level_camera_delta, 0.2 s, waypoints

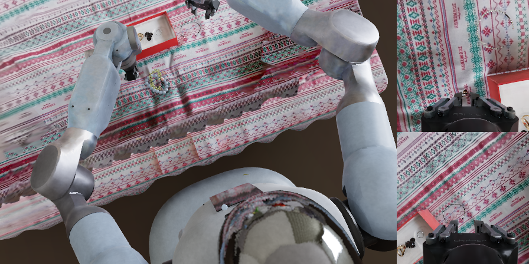R 8 1180 526, -2 100 5, 94 3 -33, 29. L -193 1292 381, 5 100 2, -19 -1 98, 15. Camera 1307, 0 99 15, 100 0 0

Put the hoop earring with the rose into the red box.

R500500500500500500501 L501493500500501500496
